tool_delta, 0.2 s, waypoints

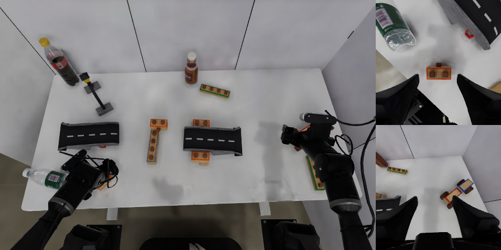R 350 672 304, 7 68 73, 100 0 -10, 79. L -299 790 175, -20 96 18, 67 0 74, 83. Camera 852, 0 90 43, 100 0 0

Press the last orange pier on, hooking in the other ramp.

R500500500500500500501 L498501517500501500501
